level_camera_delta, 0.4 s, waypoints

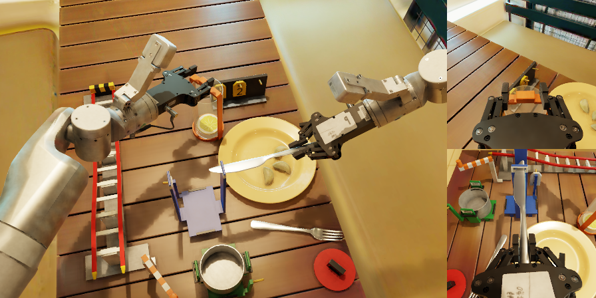R 137 609 347, -84 50 -23, -27 0 96, 13. L -49 605 510, 64 29 71, 74 1 -67, 41. Camera 809, 0 87 50, 100 0 0

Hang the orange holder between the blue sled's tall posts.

R500500500500500500487 L508519506499501500501
